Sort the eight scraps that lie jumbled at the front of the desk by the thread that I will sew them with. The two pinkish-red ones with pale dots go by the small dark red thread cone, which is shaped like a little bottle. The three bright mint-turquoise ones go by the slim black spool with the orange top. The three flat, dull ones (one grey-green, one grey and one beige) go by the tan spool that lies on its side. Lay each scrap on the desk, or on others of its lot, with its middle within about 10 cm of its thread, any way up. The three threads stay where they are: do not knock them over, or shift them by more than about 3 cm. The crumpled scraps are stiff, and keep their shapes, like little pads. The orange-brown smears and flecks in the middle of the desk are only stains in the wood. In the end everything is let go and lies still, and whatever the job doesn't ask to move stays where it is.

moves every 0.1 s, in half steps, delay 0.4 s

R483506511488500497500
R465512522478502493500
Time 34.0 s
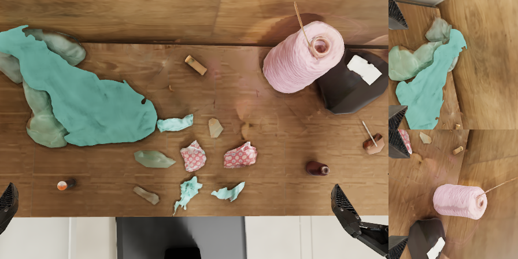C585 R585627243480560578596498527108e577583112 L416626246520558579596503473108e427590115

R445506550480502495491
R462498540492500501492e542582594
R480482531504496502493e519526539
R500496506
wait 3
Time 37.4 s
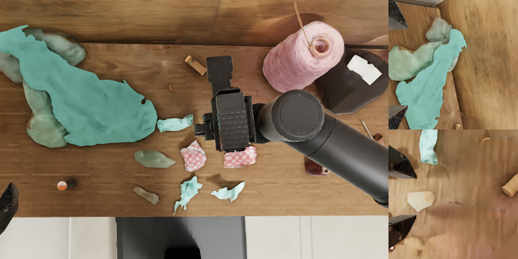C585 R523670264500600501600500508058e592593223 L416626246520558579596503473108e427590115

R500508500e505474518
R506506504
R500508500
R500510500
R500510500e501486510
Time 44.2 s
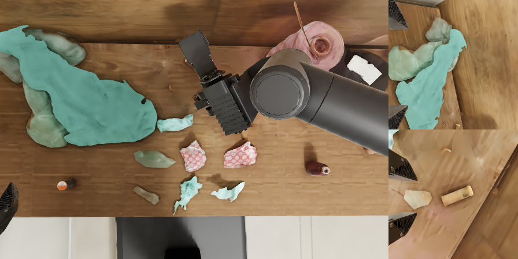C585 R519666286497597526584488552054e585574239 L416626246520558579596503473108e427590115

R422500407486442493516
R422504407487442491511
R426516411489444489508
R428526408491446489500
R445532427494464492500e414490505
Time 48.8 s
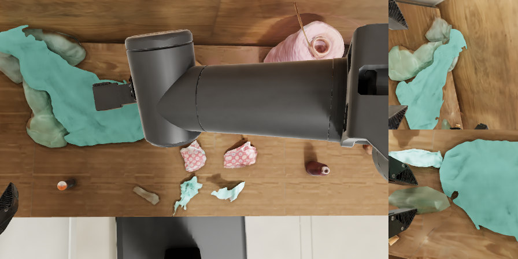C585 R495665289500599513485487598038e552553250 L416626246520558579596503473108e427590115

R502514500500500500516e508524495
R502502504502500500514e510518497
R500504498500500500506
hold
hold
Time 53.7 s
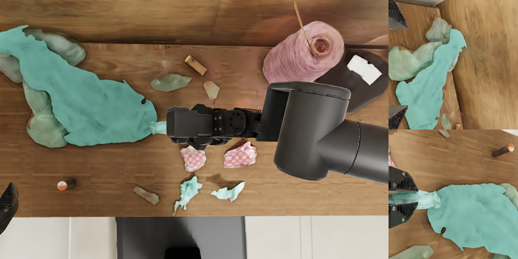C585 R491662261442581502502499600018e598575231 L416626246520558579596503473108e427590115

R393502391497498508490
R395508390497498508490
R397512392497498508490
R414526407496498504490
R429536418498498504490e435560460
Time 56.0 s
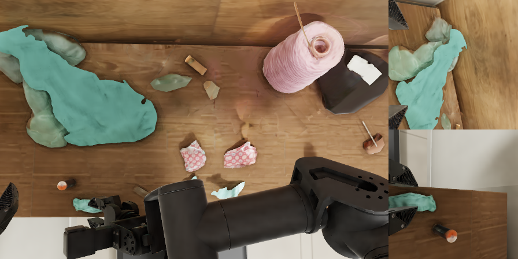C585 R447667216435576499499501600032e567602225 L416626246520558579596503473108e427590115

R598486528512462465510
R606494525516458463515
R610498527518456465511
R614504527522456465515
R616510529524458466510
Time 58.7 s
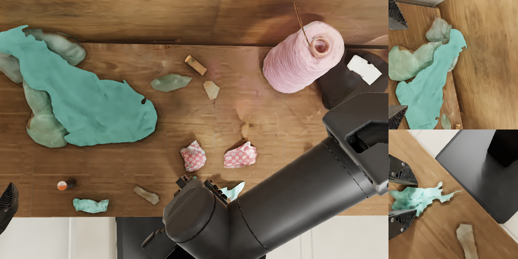C585 R507676227500600500430500571029e566563248 L416626246520558579596503473108e427590115

R496430500500500502476
R496452502
R496484504
hold
hold
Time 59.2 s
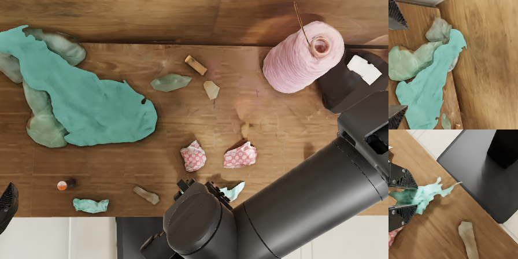C585 R507668227501600500430501571025e567561249 L416626246520558579596503473108e427590115

R476490502497506508490
R452482505495510516490
R413482514494514526490
R387486517492518533490
R373492518492518535490
R373498516494518534490
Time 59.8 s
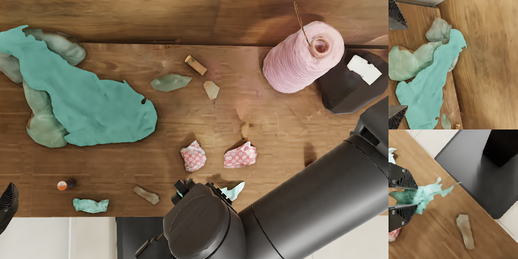C585 R502663228494600499432497573025e569560248 L416626246520558579596503473108e427590115

R371508516496518532490e475582478
R371514514496516532490e470588472
R394528505494514528490
R420538503495512522490
R460544503499506510490
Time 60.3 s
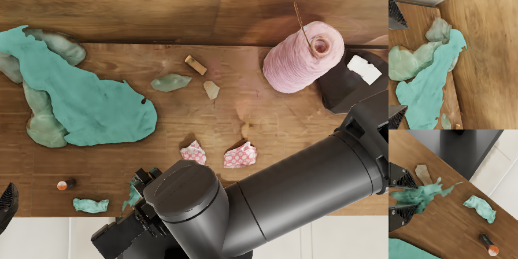C585 R471661234465594498447482583025e568572245 L416626246520558579596503473108e427590115

R486546497
R500532498500500500516
R502516498498502500516e503518488
R500504500500500500514e503514492
R500502502500502500506
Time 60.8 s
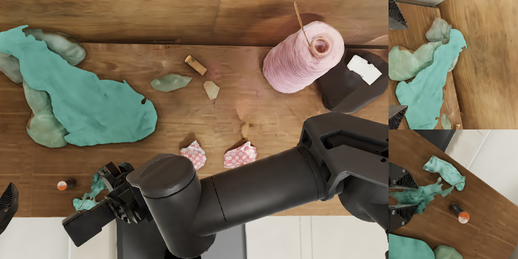C585 R454669235450587500457475587025e563585240 L416626246520558579596503473108e427590115

hold
hold
hold
hold
R500474500
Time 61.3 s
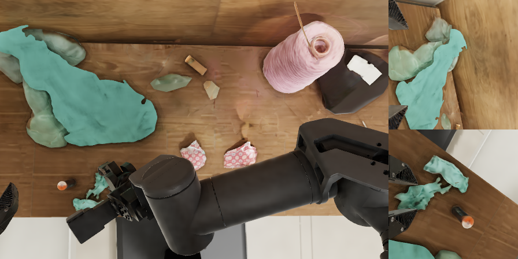C585 R454671235450587500457476587040e564587239 L416626246520558579596503473108e427590115

R500450500
R524446506500496494509
R555456513499494486509
R598472524498494476524
R622482528498492470520e549440519
R639496535500492466531e553438513
R638504531502492466522
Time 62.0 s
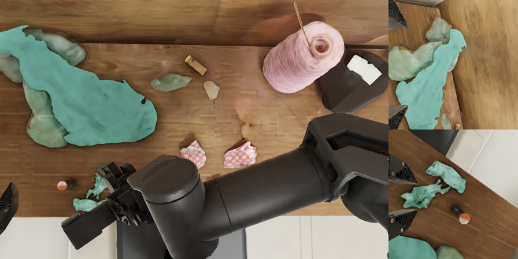C585 R460663235455590498454479587046e567582241 L416626246520558579596503473108e427590115

R636518531502494470518
R632528530502494472509
R601536520501496480500
R565536514501496488500
R532524506
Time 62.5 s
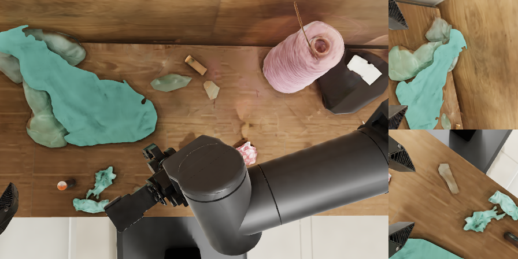C585 R493663242482598494445495583083e578568244 L416626246520558579596503473108e427590115

R512508503e508506495
hold
hold
hold
hold
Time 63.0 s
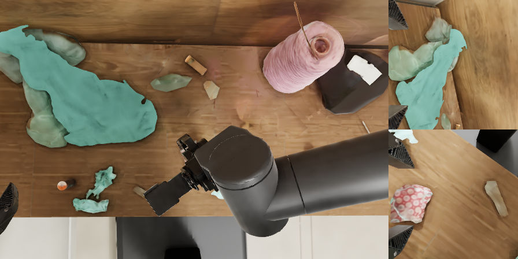C585 R508669245493600495442500582086e583563244 L416626246520558579596503473108e427590115

R502504506
R505506512
R509518513500502500500
R507526514
R506532506
R502534502
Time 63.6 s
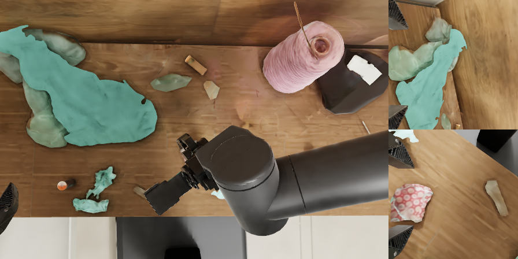C585 R508670245492600494442500582086e584564243 L416626246520558579596503473108e427590115

R500526498
R500518498
R500510500500498502460
R500506500500498502460
R504504502500500500460
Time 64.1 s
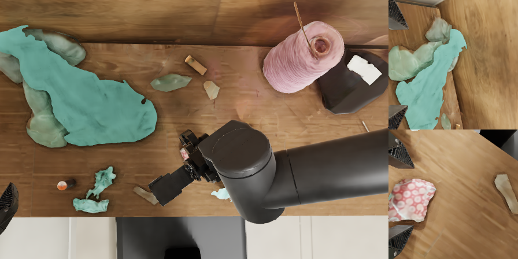C585 R509676247492600494443500582086e584566243 L416626246520558579596503473108e427590115

R502500502500500500460
R502484502500500498460
R502470502500500498460
R498444502500500502460
R498428502
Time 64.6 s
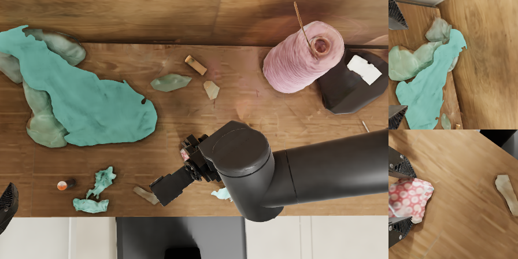C585 R509677247491599494443500582057e584567243 L416626246520558579596503473108e427590115

R496452504
R496482504
hold
hold
hold
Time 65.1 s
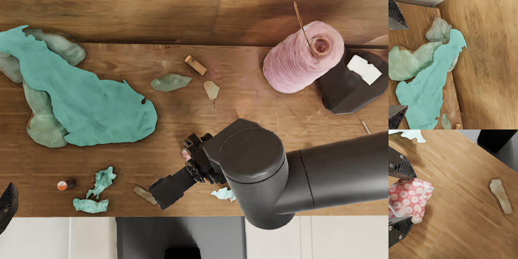C585 R509666247491599494443500582057e587561243 L416626246520558579596503473108e427590115

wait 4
R527496488500494500490
R557492478500488500490
R600492468500484498490
R626494460500480498490
R641498455500480498490
R643500453500482498490e613462393
R643504451500484498490e610478369
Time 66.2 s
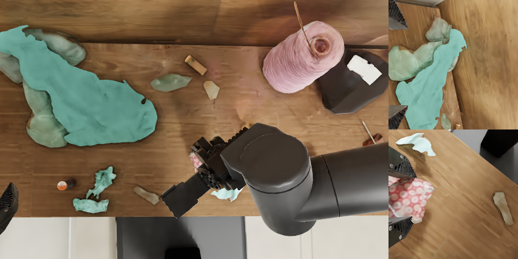C585 R517665244491599493438500578057e594557239 L416626246520558579596503473108e427590115

R641508451500486498490
R641512451500486498490
R640518457500486498490
R620528466500490500490
R601536476502492502490
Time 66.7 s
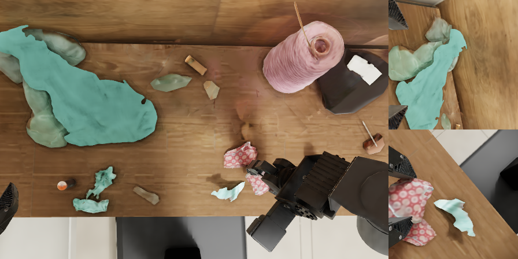C585 R554664231494599492422500563057e621549209 L416626246520558579596503473108e427590115

R559544488e500508472
R526550498e501470554
R509534491496498496516
R507518486496498498516
R504506498500500500513
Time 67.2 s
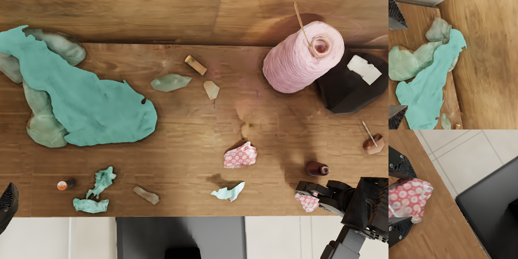C585 R581672223494600493416499554058e631557176 L416626246520558579596503473108e427590115

R504502500500500498506
hold
hold
hold
hold
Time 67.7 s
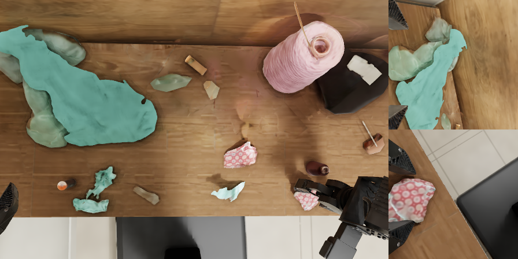C585 R582676222495600492415500553072e631554181 L416626246520558579596503473108e427590115

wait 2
R500478502
R500456502
R477454515502510502500
R458460527502520502500
R426472539500534502500
R401482552500544502500
R389490551500544502500
